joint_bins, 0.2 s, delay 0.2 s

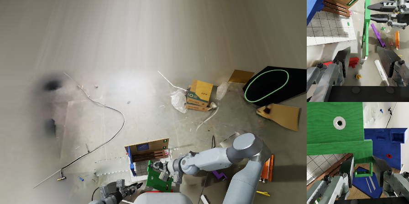R joints 26 61 -115 105 -16 -6 9, 344 50 231, 13 72 -68, 14 67 73, 32. L joints 89 -13 12 -124 -92 -11 1, 242 120 255, 51 -64 -58, -9 -71 70, 45. Camera 41 14 1564, 50 2 -87, 1 -100 -2

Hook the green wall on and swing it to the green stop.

130 133 128 127 124 128 127 0 128 128 128 128 128 128 128 114
